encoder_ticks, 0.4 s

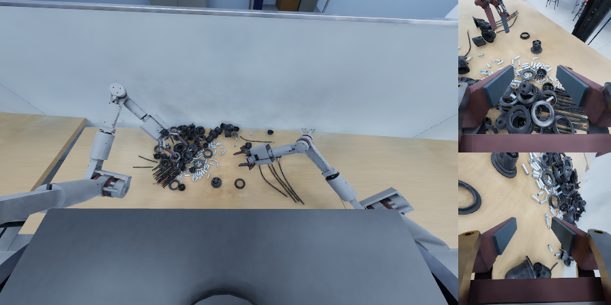R joints 124 -64 -129 -99 64 71 -88, 459 -55 73, 20 67 -72, 70 42 59, 57. L joints -115 -79 104 -93 -73 118 81, 473 223 137, -41 -65 -64, -84 54 0, 67. Torso joints 554. Base. Head 0 60. Camera 117 -2 744, 50 -1 -87, 0 -100 1
3459,1315,580,920,2781,2852,1042,57,739,1152,3228,995,1212,3391,2967,67,554,0,0,2048,2048,2731

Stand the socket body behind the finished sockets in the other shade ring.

3714,1289,443,987,2740,3045,780,58,739,1152,3228,995,1212,3391,2967,68,554,0,0,2048,2048,2730
